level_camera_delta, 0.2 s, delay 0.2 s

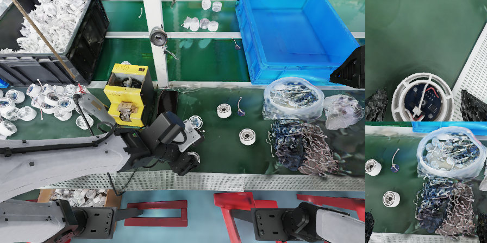R 348 246 223, -2 88 48, 100 1 1, 94. L 23 527 134, 62 78 3, 48 -35 -80, 68. Camera 565, -1 89 45, 100 1 0

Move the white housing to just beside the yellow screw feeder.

R500500500 L499511497498501502481
